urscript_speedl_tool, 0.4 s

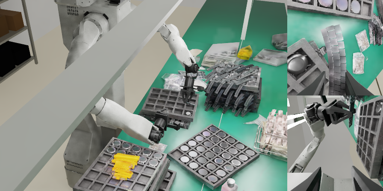R 124 1097 1432, 35 0 94, -1 100 0, 43. L 261 1153 1619, -17 81 -57, -66 -52 -54, 27. Base. Camera 1337, 0 56 83, 100 0 0

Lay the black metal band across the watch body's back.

speedl(in_tool([0.006, -0.007, 0.000, 0.00, 0.00, -0.02]), a=5) # right
rq_move(131) # right
speedl(in_tool([0.004, -0.073, -0.025, 0.58, -0.19, 0.35]), a=5) # left
rq_move(196) # left
set_base([0.000, 0.000, 0.000])
